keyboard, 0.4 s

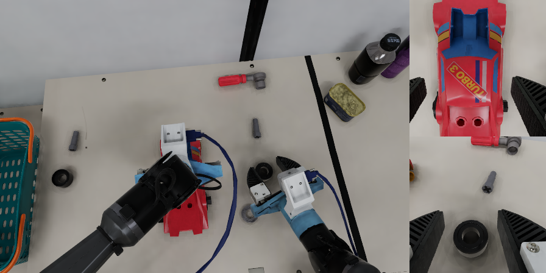R 143 670 158, -32 49 81, 93 0 37, 60. L -57 628 134, -4 97 25, 99 1 11, 95. Camera 723, -1 94 33, 100 1 0

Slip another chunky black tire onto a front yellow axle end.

R> d3 f7 w14 k11 e2 l4 L> a70 r10 w2 k1 e3 x19
